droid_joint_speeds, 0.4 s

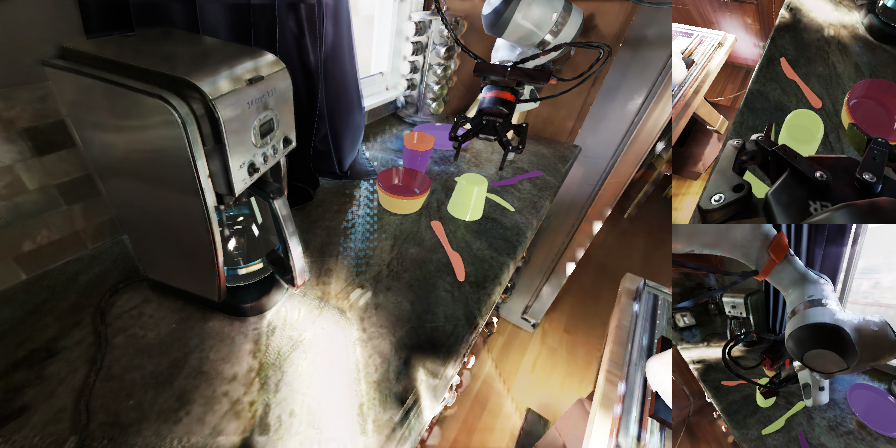R joints -32 16 0 -114 30 94 31, 446 -125 109, -18 70 -69, 97 24 -1, 88. Camera 258 541 428, 52 -60 -61, -75 -67 1

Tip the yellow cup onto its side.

[0.00, 0.03, 0.00, 0.00, 0.01, 0.02, -0.02, 0.00]
